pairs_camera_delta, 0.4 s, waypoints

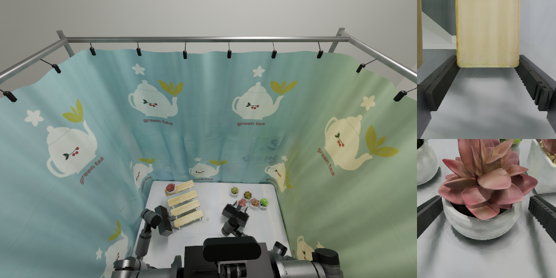R 236 475 1253, 45 -14 88, 85 38 -37, 77. L -222 558 1143, 34 55 76, 39 66 -64, 51. Camera 1250, 0 -70 -72

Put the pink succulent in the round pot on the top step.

R: position x=+2 y=-1 z=+4 rotation rx=+0.2 ry=-0.2 rz=+0.2 grip=+1 | L: rotation rx=+0.2 ry=+0.2 rz=-0.1 grip=-11
